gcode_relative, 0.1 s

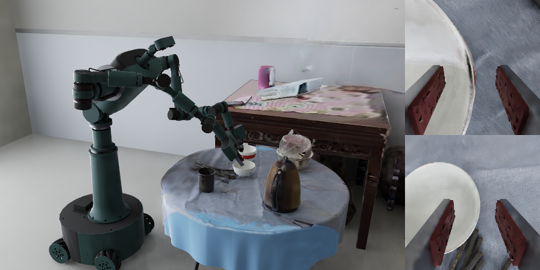R 587 23 104, 51 26 -82, 26 -96 -15, 31. L 523 213 62, 33 -1 -94, -48 -86 -16, 38. Camera 1004 -1677 880, -32 88 -34, 94 34 0

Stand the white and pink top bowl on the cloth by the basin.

T1 G91 G1 X0.0 Y0.0 Z0.0 A0.0 B0.0 C0.0 S30.0
T2 G91 G1 X-0.1 Y-1.2 Z0.5 A0.0 B0.0 C-0.2 S38.5
